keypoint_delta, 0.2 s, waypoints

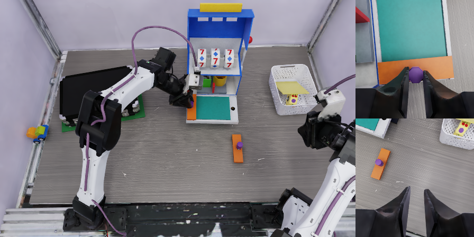R 346 720 370, -23 57 79, 96 0 28, 19. L 27 861 553, 78 62 -9, -12 1 -99, 20. Camera 970, -2 87 49, 100 2 0

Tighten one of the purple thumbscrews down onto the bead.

R500500500496500499504500501 L497503504504492499504494487
